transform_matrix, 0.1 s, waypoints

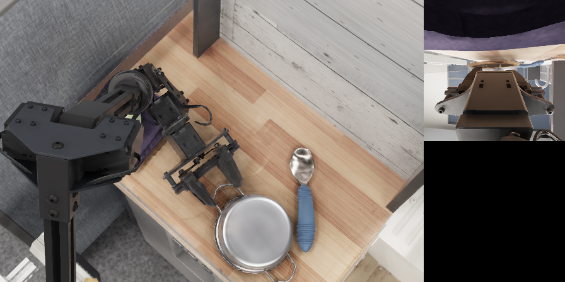R 266 31 35, -15 -90 -41, 99 -16 0, 37. Camera 88 -114 763, 28 25 -93, 67 -75 0
matrix: 0.071 0.987 -0.147 0.266 0.404 -0.163 -0.900 0.031 -0.912 0.005 -0.410 0.035; gripper: 0.037

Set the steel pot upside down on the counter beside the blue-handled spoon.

matrix: 0.071 0.987 -0.146 0.265 0.436 -0.163 -0.885 0.034 -0.897 -0.001 -0.442 0.025; gripper: 0.000
